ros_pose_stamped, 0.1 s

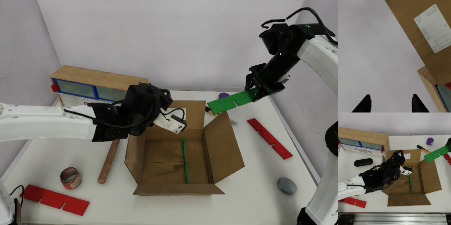R 384 -292 261, 30 18 -94, 83 44 35, 43. L 332 7 271, 91 -32 -28, -7 53 -84, 50. Camera -183 -18 678, 74 0 -67, 2 -100 2
right_pose: {position: {x: 0.3835, y: -0.2919, z: 0.2607}, orientation: {x: 0.505, y: 0.844, z: 0.159, w: 0.083}}
right_gripper: {position: 0.0431}
left_pose: {position: {x: 0.3315, y: 0.0065, z: 0.2711}, orientation: {x: -0.288, y: 0.746, z: -0.389, w: 0.457}}
left_gripper: {position: 0.0500}

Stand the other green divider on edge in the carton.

right_pose: {position: {x: 0.3911, y: -0.2708, z: 0.2772}, orientation: {x: 0.553, y: 0.805, z: 0.201, w: 0.079}}
right_gripper: {position: 0.0325}
left_pose: {position: {x: 0.3152, y: -0.0134, z: 0.3008}, orientation: {x: -0.309, y: 0.688, z: -0.414, w: 0.511}}
left_gripper: {position: 0.0499}
